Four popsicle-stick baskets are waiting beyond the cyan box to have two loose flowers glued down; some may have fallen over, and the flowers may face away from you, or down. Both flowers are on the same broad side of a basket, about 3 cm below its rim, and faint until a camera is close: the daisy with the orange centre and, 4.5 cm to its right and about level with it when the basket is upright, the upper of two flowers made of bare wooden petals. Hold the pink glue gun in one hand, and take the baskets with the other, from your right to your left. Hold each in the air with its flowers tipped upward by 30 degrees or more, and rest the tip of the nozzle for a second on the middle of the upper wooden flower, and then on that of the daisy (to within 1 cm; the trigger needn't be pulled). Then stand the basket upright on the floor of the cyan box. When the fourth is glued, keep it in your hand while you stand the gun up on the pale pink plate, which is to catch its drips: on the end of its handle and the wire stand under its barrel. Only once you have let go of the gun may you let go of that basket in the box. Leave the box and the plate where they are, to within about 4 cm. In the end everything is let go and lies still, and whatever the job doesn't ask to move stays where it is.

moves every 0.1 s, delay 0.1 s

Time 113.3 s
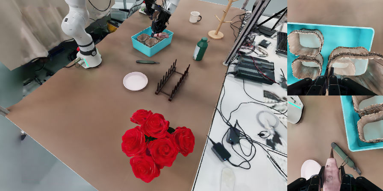C554 R516639483453587483571548552033e439538477 L516638549515599495566494575004e532535665

R485509471491506503490 L494513508505504509496
R486508472492505502490 L495518505504502507496
R486507472491505502490 L494523503502501505496
R484508472490505503490 L495529501501501504496
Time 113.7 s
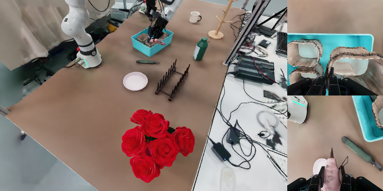C554 R509643472447581476572558539033e438538475 L515644552504600501570496571004e535537663

R484510471489505503490 L497531501501501503496
R486510471490505503490 L497527500501501502496
R486510471490505503490 L497526499
R485509470490505503490 L497528500
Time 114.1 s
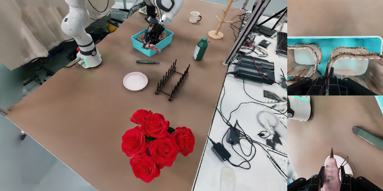C554 R501648461440574470571566524033e439538474 L515656552501600502572498570004e538540658

R486509471490504502490 L497527500
R486509472490504502490 L496526500
R486509471489504503490 L498525499
R492506481493503502490 L497516500
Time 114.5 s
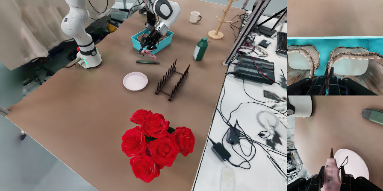C554 R493651450434566464569572509033e440539473 L515667552501600503572498570004e540544654

R492507480493503502490 L497511500
R488506475491503502490 L498507500
R484510469490503503490 L497510501
R486512470490503502490 L496509500
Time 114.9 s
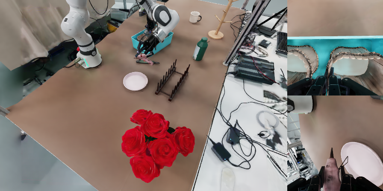C554 R487655441429559461565576496033e443541472 L515671552501600502572498570004e541546652

R486509471489503502490 L497503500
R485508472489503503490 L498500500
R486512472489503503490 L497500501
R487514471489502503490 L497501501
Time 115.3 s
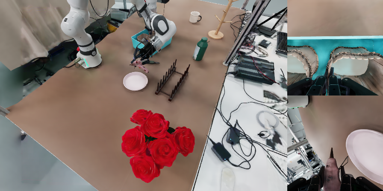C554 R480659430425549457561577481033e446544469 L515673552501600502572498570004e541547651

R487514472490502503490 L497501501
R491521480493501502490 L498500501
R497525487495500500490
R500524491496500500490
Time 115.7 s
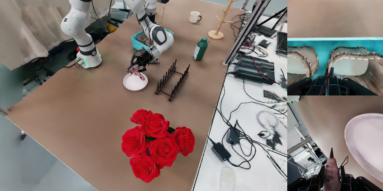C554 R474667422421541454557577470033e451549467 L515673552501600502571498570004e541547651

R501512493
R503509494
R504510496
R503513497
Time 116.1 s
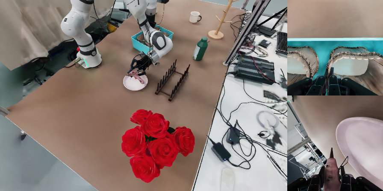C554 R473673421421539453556576468033e454553466 L515673552501600502571498570004e541547651

R503511496
R503507496
R503504496
R503505496
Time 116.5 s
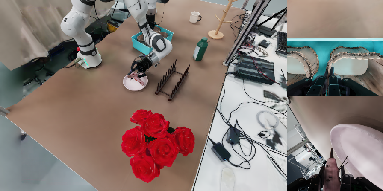C554 R473677421421539453556576468033e456556466 L515673552501600502571498570004e541547651

R503506496
R503507496
R503506496
R503503496
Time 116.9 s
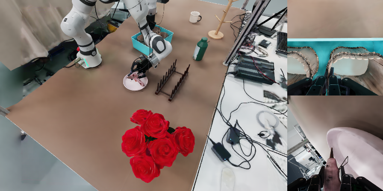C554 R473679421421539453556576468033e457557466 L515673552500600502571498570004e541547651

R503501496
R503500496
R503500496
R502500496
R502500496
R502500498
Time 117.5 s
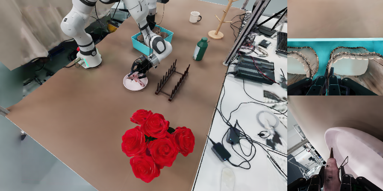C554 R474680420421539453556576468033e458558466 L515673552500600502571498570004e541547651

hold
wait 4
R499502501
R498504501499499501490
R498506502
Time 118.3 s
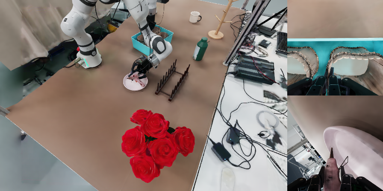C554 R474680420421539453557576468033e458558466 L515673552500600502571498570004e541547651

R498506502499498501490
R499503501
R500502500
hold
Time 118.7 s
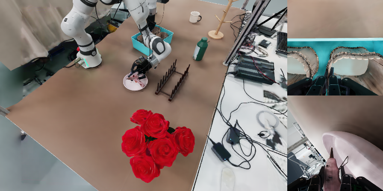C554 R473682420421537450556576468033e459559466 L515673552500600502571498570004e541547651

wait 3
R500502500
R500503500
R500503500
R500504500
R500503500
R500503500
R500503500
R500503500
R500503500
R500503500
R500503500
R500503500
R500503500
R500503500
R500502500501500499514
R500501500501500499512
R500501500500500499512
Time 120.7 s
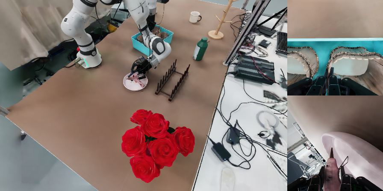C554 R473682420422538451557576469035e459559466 L515673552500600502571498570004e541547651

R499499500500500500507
R500498502503497499500
R502497502507493497500
R503495504510490494500 L500502500
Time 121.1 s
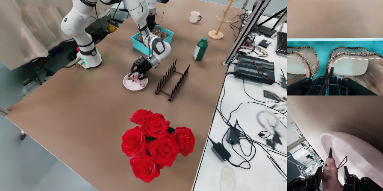C554 R474683420424541450559576473045e457557466 L515673552500600502571498570004e541547651

R502494504511490494500 L500504500
R502494506510490495500 L500506499
R503494507510490495500 L500507499
R505489513508492495500 L500506498
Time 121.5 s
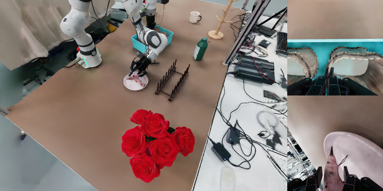C554 R477681422436555447568573495045e449547466 L514674553500600503571498570004e541547651

R506482515507494496500 L500506498
R507475516504496499500 L501504498
R506473516 L501502498
R504474514500500500500 L501502499
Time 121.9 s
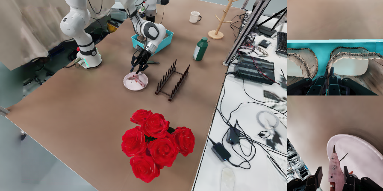C554 R480673428443563446571570506045e441540468 L514675553500600502571498570004e541548650

R502484509 L500502499
R500487505
R499487504
R501484505
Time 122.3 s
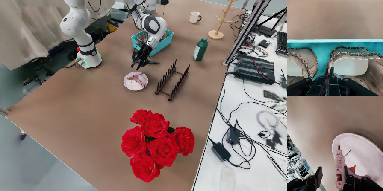C554 R482666431444563446572569507045e437537470 L514676552500600502571498570004e541548650

R500486505
R499491503
R499492503
R500491503
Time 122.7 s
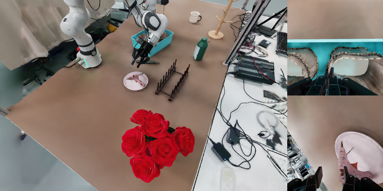C554 R483662432444563446572569507045e435536471 L514676552500600502571498570004e541548650

R500491504
R499492503
R498494503
R498496502
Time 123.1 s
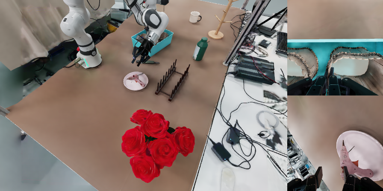C554 R483659433444563446572569507045e434535471 L514676552500600502571498570004e541548650

R498498502
R498499502
R498499502
hold
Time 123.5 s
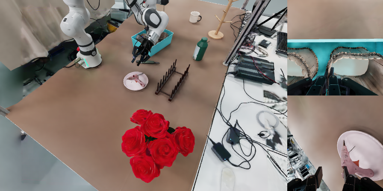C554 R483658433444563446571570507045e433535471 L514676552500600502571498570004e541548650

hold
hold
hold
L501501500500500501516
L501501500500500501516
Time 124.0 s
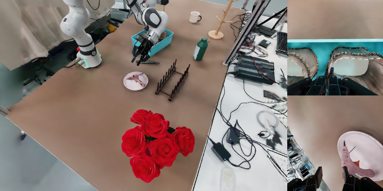C554 R483658433444563446571570506045e433535472 L514676552500600502571498570004e541548650

L501501500500500501516
L500500500501500500512
L499498500
L499498500
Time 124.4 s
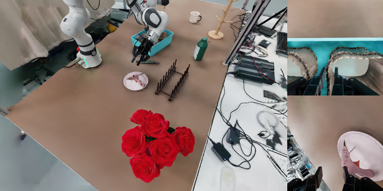C554 R483658433444563446571570506045e433535472 L515676552500600503571498570020e542548650

hold
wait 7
L500492500
L500485500
L501469501
